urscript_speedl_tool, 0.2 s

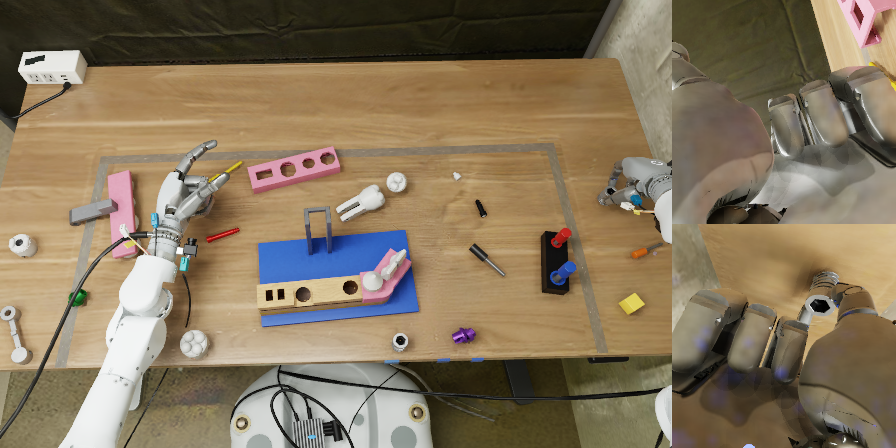R 576 1003 536, -1 100 0, -53 0 -85, 24, tips -61 -149 226, -60 -183 228, -31 -146 129, -10 -149 126, 9 -156 117. L -211 874 524, 90 -14 41, -32 40 86, 95, tips -64 112 217, -67 226 217, -20 149 122, 1 151 118, 20 157 110. Camera 1036, 0 91 42, 100 0 0

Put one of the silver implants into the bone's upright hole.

speedl(in_tool([0.004, 0.000, -0.041, -0.01, 0.01, 0.00]), a=5) # right
rq_move(255) # right
set_thumb([0.000, 0.000, 0.000]) # right
set_index([0.000, 0.000, 0.000]) # right
set_middle([0.000, 0.000, 0.000]) # right
set_ring([0.000, 0.000, 0.000]) # right
set_little([0.000, 0.000, 0.000]) # right
speedl(in_tool([0.000, 0.000, 0.000, 0.00, 0.00, 0.00]), a=5) # left
rq_move(0) # left
set_thumb([0.000, 0.000, 0.000]) # left
set_index([0.000, 0.000, 0.000]) # left
set_middle([0.000, 0.000, 0.000]) # left
set_ring([0.000, 0.000, 0.000]) # left
set_little([0.000, 0.000, 0.000]) # left
